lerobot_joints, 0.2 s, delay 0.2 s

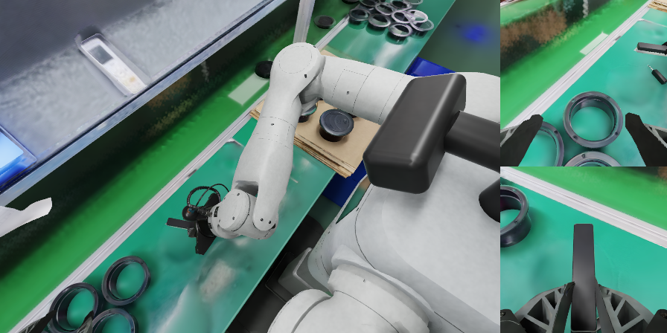R joints -10 -87 -21 -109 122 -3 -73, 340 168 119, 57 30 -77, 48 -88 2, 21. L joints 126 -18 -125 -78 -38 6 -74, 368 451 202, 47 -61 -64, -79 -62 0, 82. Camera 109 197 755, 30 -38 -87, -78 -62 0
{"right_j1.pos": -10.1, "right_j2.pos": -87.4, "right_j3.pos": -21.3, "right_j4.pos": -108.8, "right_j5.pos": 121.7, "right_j6.pos": -2.6, "right_j7.pos": -73.3, "right_grip.pos": 25, "left_j1.pos": 126.4, "left_j2.pos": -18.3, "left_j3.pos": -125.4, "left_j4.pos": -78.4, "left_j5.pos": -38.3, "left_j6.pos": 6.4, "left_j7.pos": -74.3, "left_grip.pos": 100}

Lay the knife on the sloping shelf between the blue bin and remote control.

{"right_j1.pos": 3.3, "right_j2.pos": -77.2, "right_j3.pos": -12.9, "right_j4.pos": -113.4, "right_j5.pos": 127.4, "right_j6.pos": 11.7, "right_j7.pos": -65.4, "right_grip.pos": 0, "left_j1.pos": 126.4, "left_j2.pos": -18.3, "left_j3.pos": -125.4, "left_j4.pos": -78.4, "left_j5.pos": -38.3, "left_j6.pos": 6.4, "left_j7.pos": -74.3, "left_grip.pos": 100}
